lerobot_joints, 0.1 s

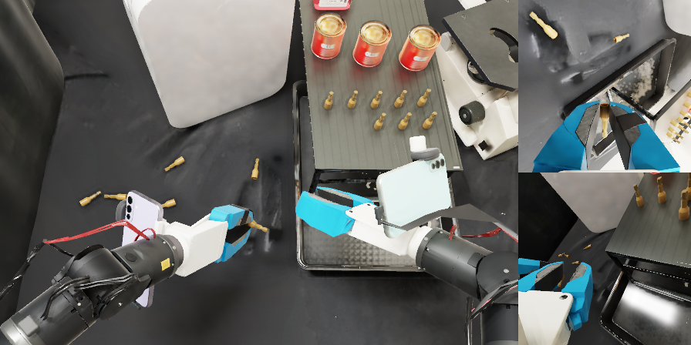R joints -14 61 -41 61 60 84, 300 -114 203, 57 62 -54, 38 -78 -50, 26. L joints -40 69 -51 -2 35 25, 275 -7 147, 47 -47 -74, 77 -19 61, 11. Camera 47 -20 886, 40 -1 -92, 1 -100 2
{"right_j1.pos": -13.7, "right_j2.pos": 60.7, "right_j3.pos": -41.3, "right_j4.pos": 61.4, "right_j5.pos": 59.6, "right_j6.pos": 83.6, "right_grip.pos": 19, "left_j1.pos": -40.0, "left_j2.pos": 69.2, "left_j3.pos": -51.1, "left_j4.pos": -2.4, "left_j5.pos": 35.2, "left_j6.pos": 25.3, "left_grip.pos": 8}

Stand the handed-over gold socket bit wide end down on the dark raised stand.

{"right_j1.pos": -12.4, "right_j2.pos": 61.2, "right_j3.pos": -38.7, "right_j4.pos": 65.5, "right_j5.pos": 61.4, "right_j6.pos": 81.4, "right_grip.pos": 19, "left_j1.pos": -38.6, "left_j2.pos": 67.8, "left_j3.pos": -50.1, "left_j4.pos": -5.5, "left_j5.pos": 33.3, "left_j6.pos": 7.8, "left_grip.pos": 0}
